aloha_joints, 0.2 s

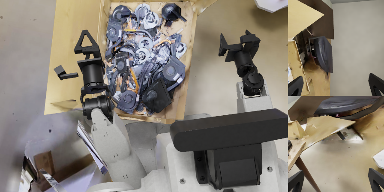R joints 31 -3 -3 126 -5 -27 0, 444 -251 171, 93 -1 -37, -1 -100 -1, 89. L joints -24 -9 8 -145 88 12 -44, 441 250 360, 97 3 -24, 24 -5 97, 89. Camera 178 121 1222, 9 -1 -100, -15 -99 0
[-0.411, -0.160, 0.148, -2.533, 1.535, 0.217, -0.766, 0.99, 0.535, -0.060, -0.048, 2.197, -0.086, -0.467, 0.002, 0.99]

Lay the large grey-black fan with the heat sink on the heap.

[-0.414, -0.159, 0.148, -2.669, 1.533, 0.218, -0.724, 0.99, 0.535, -0.060, -0.048, 2.197, -0.086, -0.467, 0.002, 0.99]
